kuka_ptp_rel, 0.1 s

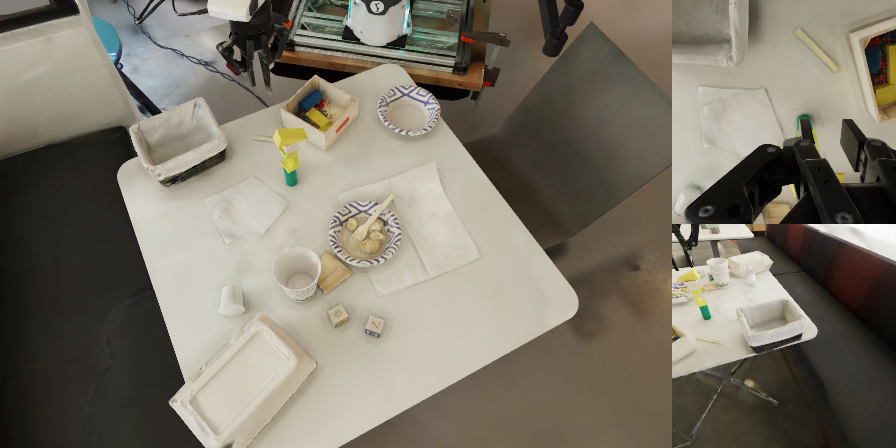R joints 1 -15 -24 -145 -6 137 -63, 429 -177 232, 11 -1 -99, -69 72 -8, 28. Camera 1040 103 890, -44 -9 -89, -20 98 0

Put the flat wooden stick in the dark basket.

PTP_REL {A1 0.53, A2 1.76, A3 -0.98, A4 -0.11, A5 0.85, A6 1.14, A7 -4.95}
GRIP(28.2)
